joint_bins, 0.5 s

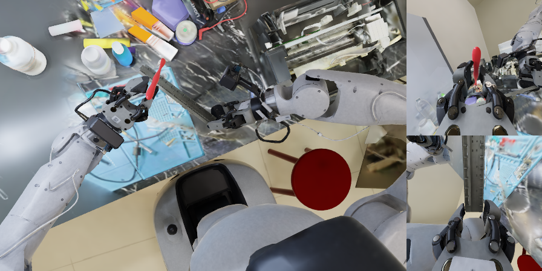R joints 24 -28 -36 -122 48 -4 24, 327 -36 221, 9 87 -49, 40 -48 -78, 43. L joints -4 -37 31 -96 33 0 66, 439 81 357, 27 -86 43, -83 -43 -35, 13. Camera 332 79 1039, -4 -10 -99, -35 -93 10

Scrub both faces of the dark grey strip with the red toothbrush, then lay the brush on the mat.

124 133 129 115 126 131 106 0 148 128 113 123 112 139 131 0
